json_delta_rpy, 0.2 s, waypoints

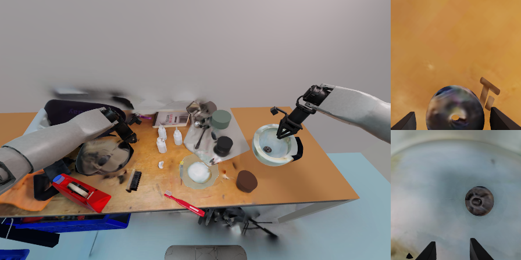R 568 -339 151, -19 35 -92, 82 -45 -34, 24. L 657 433 15, 14 -14 -98, -72 -70 0, 54. Base. Head 0 48. Camera 157 58 656, 66 0 -75, 0 -100 0

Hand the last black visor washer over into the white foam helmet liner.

{"right": {"position": {"x": 0.0, "y": 0.1, "z": 0.0}, "grip": 0.27}, "left": {"position": {"x": 0.8, "y": 1.0, "z": -1.9}, "rotation": {"roll": 0.3, "pitch": -0.4, "yaw": 0.2}, "grip": 0.51}}
